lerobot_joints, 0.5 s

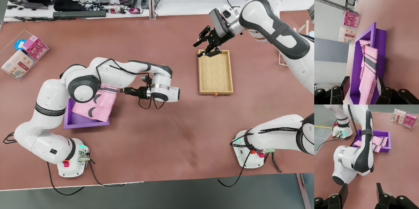R joints 16 -20 4 -127 50 107 -97, 382 -191 443, -15 72 -67, 98 20 0, 55. L joints -33 54 -44 -95 57 61 -92, 326 205 121, 24 91 -35, 10 -38 -92, 51. Camera -152 11 1258, 32 0 -95, -5 -100 -1
{"right_j1.pos": 16.0, "right_j2.pos": -19.8, "right_j3.pos": 3.6, "right_j4.pos": -126.6, "right_j5.pos": 49.9, "right_j6.pos": 106.9, "right_j7.pos": -96.8, "right_grip.pos": 65, "left_j1.pos": -33.2, "left_j2.pos": 53.8, "left_j3.pos": -43.6, "left_j4.pos": -95.1, "left_j5.pos": 56.8, "left_j6.pos": 61.0, "left_j7.pos": -92.4, "left_grip.pos": 60}

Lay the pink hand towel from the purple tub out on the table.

{"right_j1.pos": 16.2, "right_j2.pos": -19.8, "right_j3.pos": 3.4, "right_j4.pos": -126.6, "right_j5.pos": 49.9, "right_j6.pos": 106.9, "right_j7.pos": -96.8, "right_grip.pos": 66, "left_j1.pos": -35.4, "left_j2.pos": 57.0, "left_j3.pos": -42.0, "left_j4.pos": -92.6, "left_j5.pos": 59.7, "left_j6.pos": 60.7, "left_j7.pos": -89.3, "left_grip.pos": 59}
